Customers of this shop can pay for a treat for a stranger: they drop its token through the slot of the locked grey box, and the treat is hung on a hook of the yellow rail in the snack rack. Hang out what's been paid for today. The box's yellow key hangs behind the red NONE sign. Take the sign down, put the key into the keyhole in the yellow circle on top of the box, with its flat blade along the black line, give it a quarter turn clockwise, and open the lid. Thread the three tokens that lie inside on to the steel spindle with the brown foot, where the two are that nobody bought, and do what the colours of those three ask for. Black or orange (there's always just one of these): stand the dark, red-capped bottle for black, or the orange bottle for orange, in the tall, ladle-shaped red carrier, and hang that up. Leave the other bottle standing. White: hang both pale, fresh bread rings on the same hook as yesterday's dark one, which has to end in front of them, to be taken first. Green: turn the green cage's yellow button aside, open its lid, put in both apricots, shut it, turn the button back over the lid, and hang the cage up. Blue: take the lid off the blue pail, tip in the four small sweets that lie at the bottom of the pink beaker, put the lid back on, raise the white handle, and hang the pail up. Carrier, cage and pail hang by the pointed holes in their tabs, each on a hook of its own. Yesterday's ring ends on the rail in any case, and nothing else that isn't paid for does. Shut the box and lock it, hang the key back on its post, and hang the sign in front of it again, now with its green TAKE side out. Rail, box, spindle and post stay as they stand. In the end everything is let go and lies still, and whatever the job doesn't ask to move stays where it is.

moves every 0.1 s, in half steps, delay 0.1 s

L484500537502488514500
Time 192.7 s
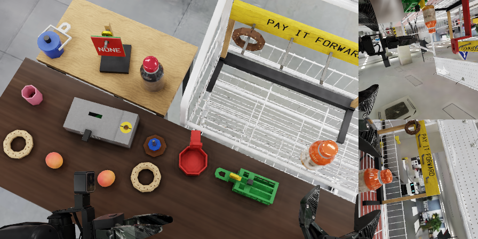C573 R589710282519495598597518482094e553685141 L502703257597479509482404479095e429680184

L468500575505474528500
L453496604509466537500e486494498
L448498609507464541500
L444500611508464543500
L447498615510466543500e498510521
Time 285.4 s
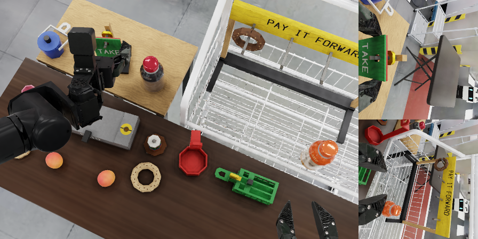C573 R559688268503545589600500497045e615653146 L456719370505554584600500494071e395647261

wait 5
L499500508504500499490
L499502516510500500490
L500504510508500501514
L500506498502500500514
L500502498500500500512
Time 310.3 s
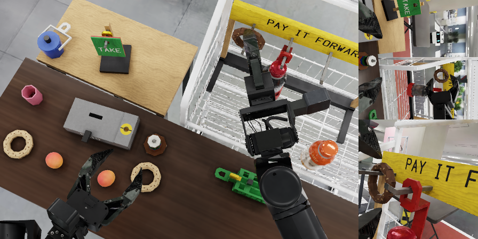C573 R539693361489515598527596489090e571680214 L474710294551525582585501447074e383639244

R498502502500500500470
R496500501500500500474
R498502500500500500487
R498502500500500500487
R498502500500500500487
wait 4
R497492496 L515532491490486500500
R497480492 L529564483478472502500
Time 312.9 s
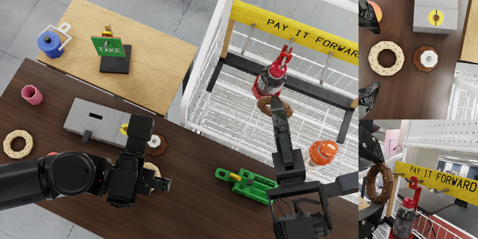C573 R554688316491514599527596489074e598678176 L480741285505598517597499476088e396655255

R583498420e557446407 Le500488512
R576504424e548442414
R569508429
R555508442500498500490
R547504453
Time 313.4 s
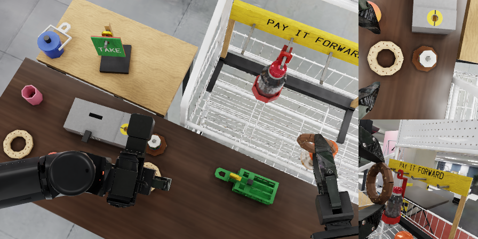C573 R571690300491514599526596489074e610667159 L480741286505598517597499475088e396654256

R524500473
R506498491
R500494498
R500494500
R500494500
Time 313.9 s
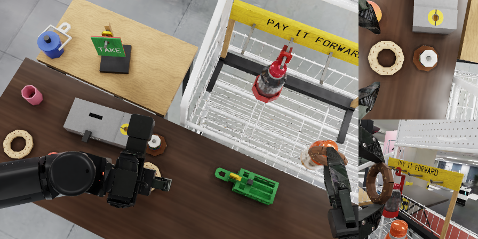C573 R575691295490514599526596489074e614660154 L480741286505598517597499475088e396654256

hold
hold
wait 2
L501522504
L503544506
L501544504
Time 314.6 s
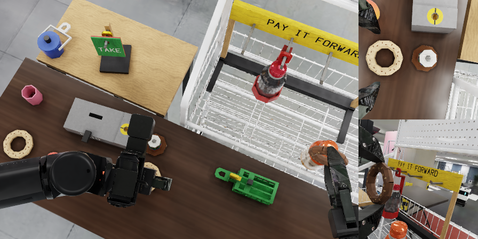C573 R575690295490514599526596489074e614660154 L480744286505598517597499475088e396655256

L500532502
L500520502
L500516500
L500508500500500502472
L500504498500500502472
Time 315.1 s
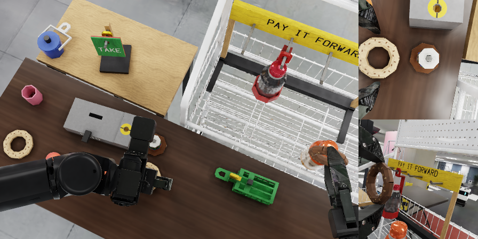C573 R575690295490514599526596489074e614660154 L480750287505598517597500476084e398658255

L502502500500500500477
L500502500500500500487
L500500500500500500487
L500500500500500500487
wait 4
L500486500
L500472500
L507442507510490488490
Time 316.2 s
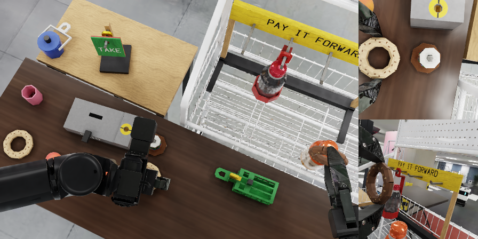C573 R575690295490514599526596489074e614660154 L480748286504598517597500475074e397657255

L517416513522480476490
L533418516526478473490
L554432519525476471490
L571430532529474467490
L578426537530472464490
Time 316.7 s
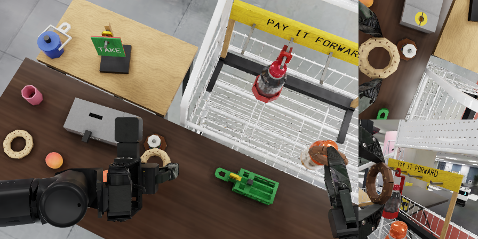C573 R575690295490514599526596489074e614660154 L491728295522588543597478495074e394656250

L577424545532472462490
L575426546530472462490
L570428553530472464490
L569428557532474464490e578588448
L568432563532474464490e589584450
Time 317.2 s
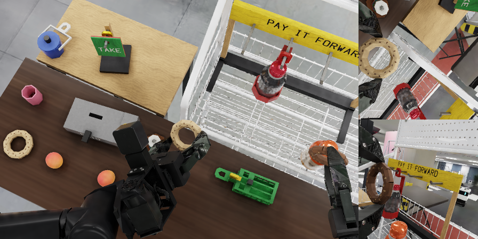C573 R575690295490514599526596489074e614660154 L511707310533559574584446506074e407674241

L563436568531474466490
L566438576529476469490
L565438582529478467490
L559452579527482471490e613538484
L550464575522484476490e606526492
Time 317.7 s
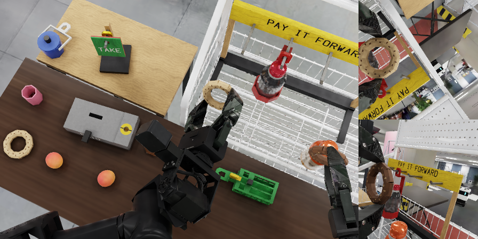C573 R575690295490514599526596489074e614660154 L527691329529526592563423503074e432688235

L534480565515486481490
L526484558514490485490
L514494532507494493490
L504498511
L498498502e498498511
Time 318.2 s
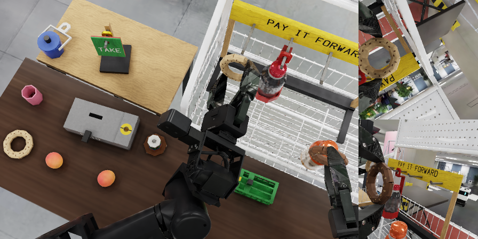C573 R575690295490514599526596489074e614660154 L533688340524516596555416500074e447691235

L498498502e496498511
hold
hold
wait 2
L506500521
L513502540
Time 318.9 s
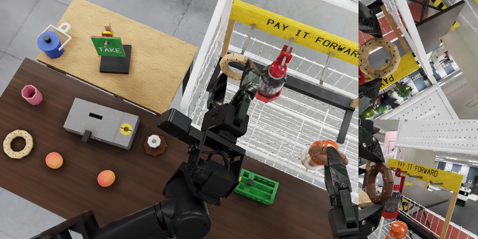C573 R575690295490514599526596489074e614660154 L533688341524516596554416500074e447691237

L519500551
L519500551e520486547
L519502551e519484549
L521500551
L523504549
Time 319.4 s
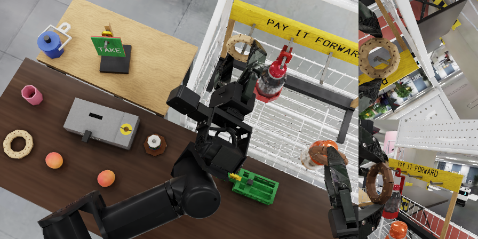C573 R575690295490514599526596489074e614660154 L537689353523516596554416500074e453688246

L521506549
L515510540e518484535
L511512530e510484533
L509510515
L503510506
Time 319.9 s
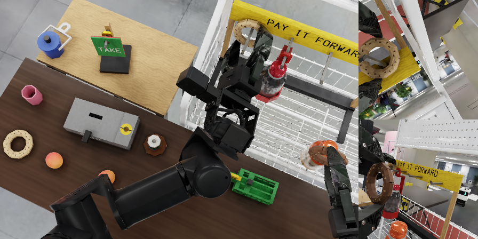C573 R575690295490514599526596489074e614660154 L541692363523515596554416500074e458685252

L502506500500502500514
L502502500500500500512e495496507
L500500500500500500510
L502500500500502502505
hold
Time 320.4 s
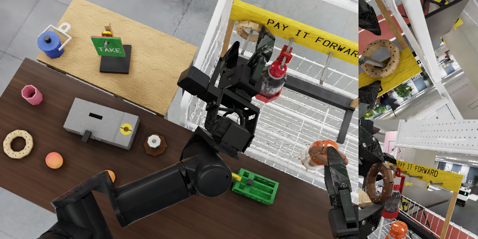C573 R575690295490514599526596489074e614660154 L542693363524515596554416500085e458684254

hold
hold
hold
hold
hold
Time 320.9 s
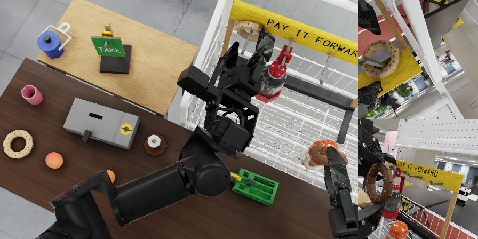C573 R575690295490514599526596489074e614660154 L542693363524515596555416500085e458684254

hold
hold
hold
hold
hold
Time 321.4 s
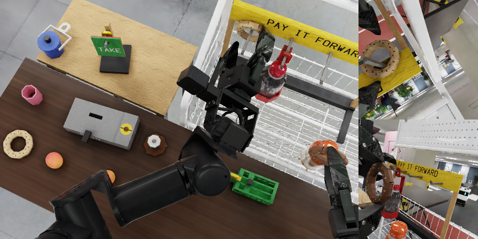C573 R575690295490514599526596489074e614660154 L542693363524515596555416500085e458684254

hold
hold
hold
hold
hold
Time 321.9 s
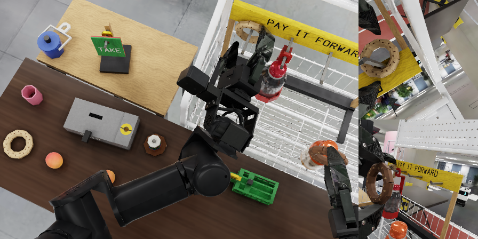C573 R575690295490514599526596489074e614660154 L542693363524515596555416500085e458684254

hold
hold
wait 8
L491498473
L482496446
L466502413479502485500
